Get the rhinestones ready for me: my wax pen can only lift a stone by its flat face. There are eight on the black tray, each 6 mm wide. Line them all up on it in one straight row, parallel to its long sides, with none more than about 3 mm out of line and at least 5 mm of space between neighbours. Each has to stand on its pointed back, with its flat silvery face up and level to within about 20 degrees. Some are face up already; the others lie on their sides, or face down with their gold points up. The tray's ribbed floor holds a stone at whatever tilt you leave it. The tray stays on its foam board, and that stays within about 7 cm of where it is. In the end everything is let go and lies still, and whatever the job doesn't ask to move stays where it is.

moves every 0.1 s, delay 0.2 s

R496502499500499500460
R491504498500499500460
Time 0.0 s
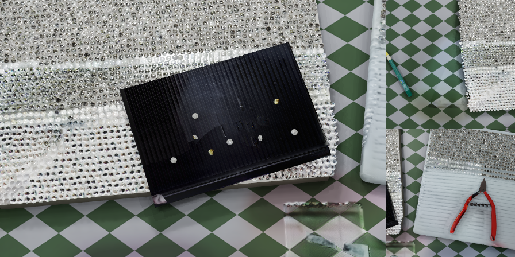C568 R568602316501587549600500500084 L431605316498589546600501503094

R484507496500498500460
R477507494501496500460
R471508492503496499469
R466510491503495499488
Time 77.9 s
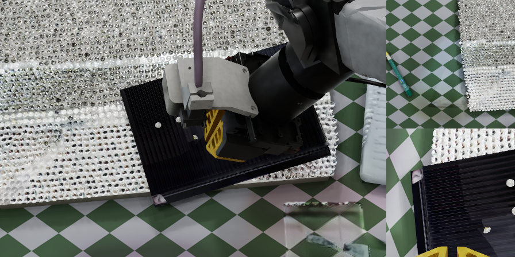C568 R502664312452586485482507598004 L431605315498589546600501503094

R509492527513494477500
R509491527513494477500
R509490528514495478500
R510490528514495478500
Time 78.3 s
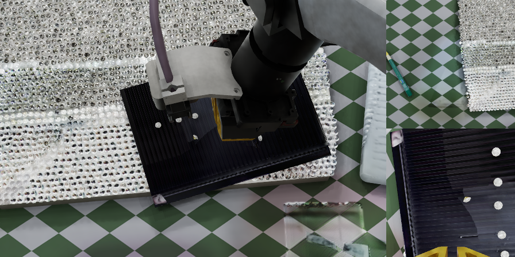C568 R506664317478597488477507597004 L431605315498589546600501503094

R511490527513495477500
R510491526513496477500
R509492526514496478500
R508494524513497481500
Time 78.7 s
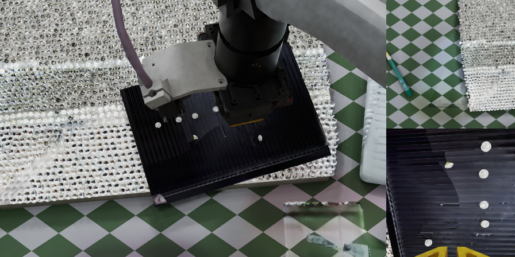C568 R509665321501600494473506596004 L431605315498589546600501503094

R508495523511498485500
R505499519509499491500
R501501515507500496500
R498501511505500500500
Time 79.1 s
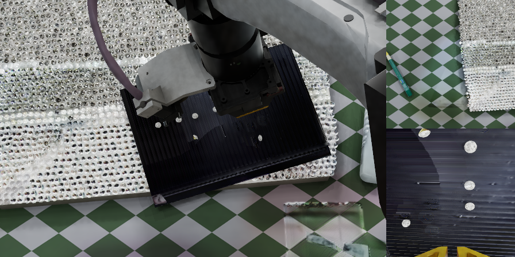C568 R512667325521598501470505595004 L431605315498589546600501503094

R496502508504500502500
R496503505503500502500
R497504503
R497505502
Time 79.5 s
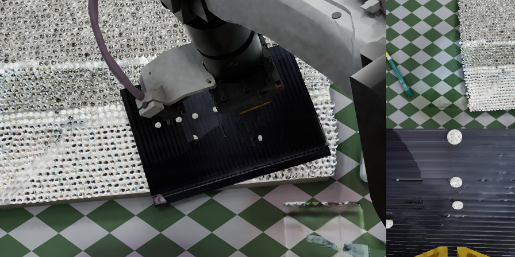C568 R512669326522597504470503595004 L431605315498589546600501503094

R497505502
R497502502
R497499502
R497498503
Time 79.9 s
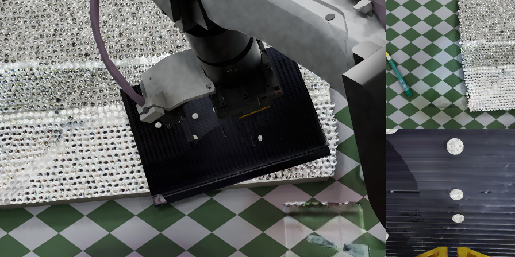C568 R512671326522597504470503595004 L431605315498589546600501503094

R497497503
R497497503
R496497503
R497497503
R498497502
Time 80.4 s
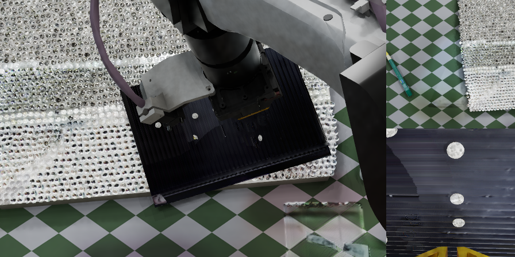C568 R512672326522597504470503595004 L431605315498589546600501503094

R498497502
R498497502
R499497501
R499497501
R499497501
R499497501
R499497501
R499497501
R499497501
R499497501
R499497501
R499497501
R499497501
R499497501
R499497501
R499497501
R499497501
R499498501
hold
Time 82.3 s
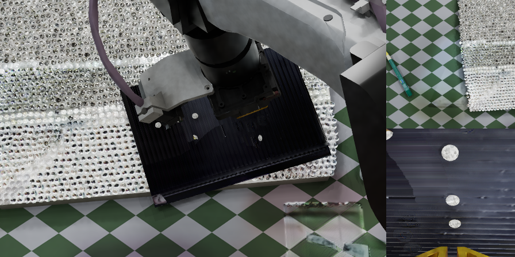C568 R511671327522598505470502595004 L431605315498589546600501503094

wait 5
R500502500
R500505500
R500507500
R500509500
R501509499
R502509498
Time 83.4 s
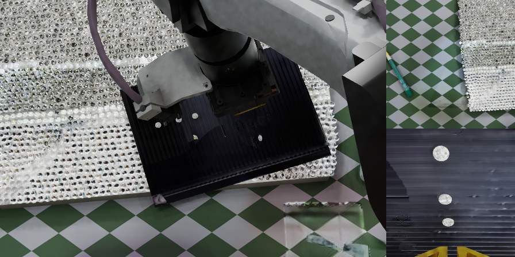C568 R511671328520598507470500595004 L431605315498589546600501503094

R503509497
R502509497
R503509497
R503509496
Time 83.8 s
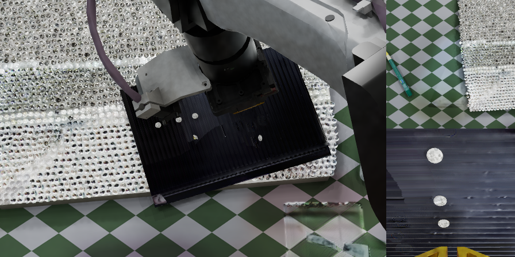C568 R510671328520598507470499595004 L431605315498589546600501503094

R503508496498500498500
R504508496498500498500
R503507496
R502506497
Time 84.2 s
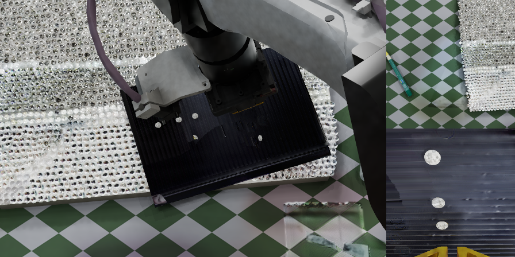C568 R511672328520598507470499595004 L431605315498589546600501503094

R501505498
R500504499
R500502499
hold
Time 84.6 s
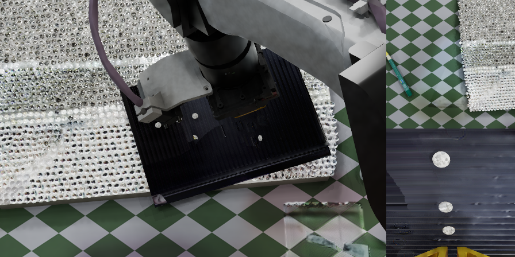C568 R511673327521598506470501595004 L431605315498589546600501503094

hold
hold
R500500500500500500525
R500500500500500500525
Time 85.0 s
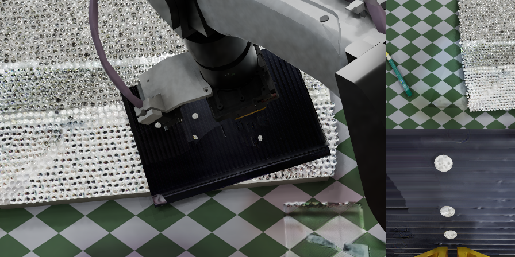C568 R511673327521598506470501595010 L431605315498589546600501503094

R500500500500500500514
hold
hold
hold
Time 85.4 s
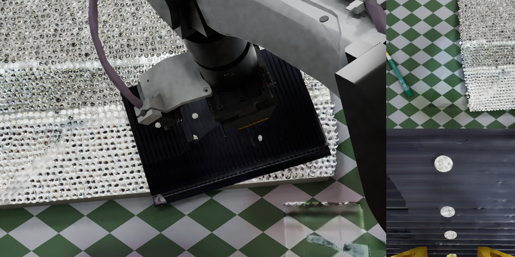C568 R511673327521598506470501595029 L431605315498589546600501503094

R499495502
R498489504
R497481507
R495473511501500503500
R496475511500500509500
R499481510498500515500
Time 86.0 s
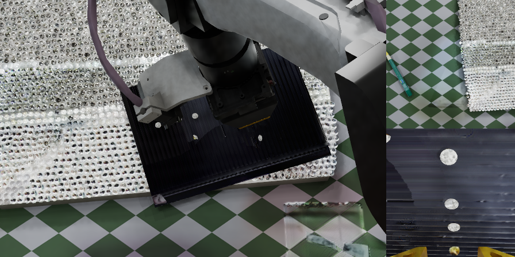C568 R510670328521598505470502595029 L431605315498589546600501503094

R504483506495500521490
R507481505494500526490
R507480502494499529495
R504480500494498531500
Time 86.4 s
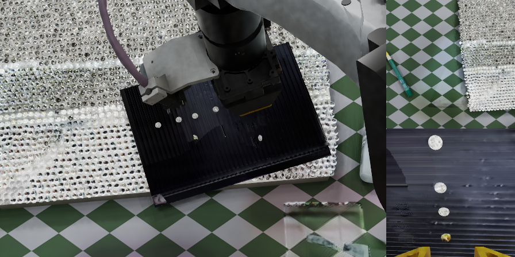C568 R513669329509600498472504596020 L431605315498589546600501503094

R503483498494497531500
R502483498494497532500
R500484498495497530500
R499483499497497528500
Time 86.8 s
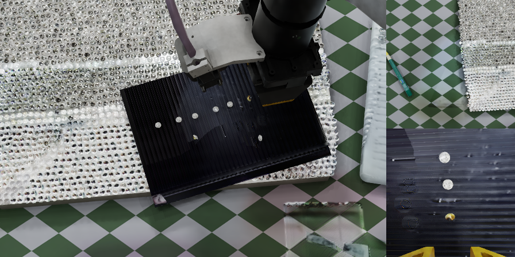C568 R517669328479597488473507596020 L431605315498589546600501503094

R493488499500497521500
R490493500502497514500
R490495500503498509500
R492496500503499507500
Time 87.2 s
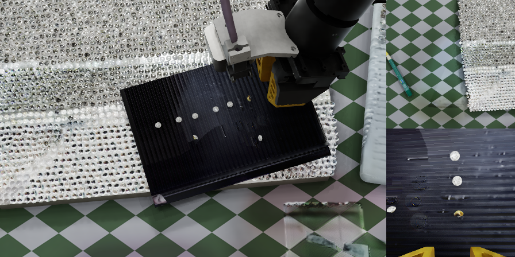C568 R517669328465592484472505596020 L431605315498589546600501503094

R495496499502499505500
R494496499502499505500
R492496500502499504500
R491497499501499504500
